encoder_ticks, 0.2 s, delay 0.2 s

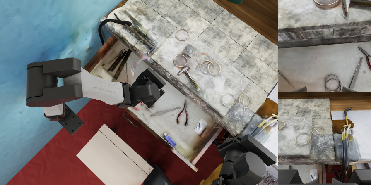R joints 8 79 35 9 6 5, 359 -266 70, 82 1 -57, 1 -100 -1, 31. L joints -40 109 45 9 -24 -27, 320 108 -46, 67 -2 -75, -7 -100 -4, 74. Camera 149 -7 755, 18 17 -97, 68 -74 -1
2144,2949,2446,2149,2121,2106,31,1595,3286,2563,2149,1771,1739,74

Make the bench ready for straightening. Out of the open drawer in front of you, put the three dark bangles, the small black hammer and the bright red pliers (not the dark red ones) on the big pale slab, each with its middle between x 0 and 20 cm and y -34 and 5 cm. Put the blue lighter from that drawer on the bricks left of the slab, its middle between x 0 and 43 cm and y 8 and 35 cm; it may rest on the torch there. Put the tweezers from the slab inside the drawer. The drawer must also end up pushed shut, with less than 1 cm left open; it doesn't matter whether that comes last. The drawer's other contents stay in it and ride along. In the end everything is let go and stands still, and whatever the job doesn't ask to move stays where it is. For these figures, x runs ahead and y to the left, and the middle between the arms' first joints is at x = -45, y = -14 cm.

2144,2949,2446,2149,2121,2106,31,1498,3382,2515,2255,1687,1594,74
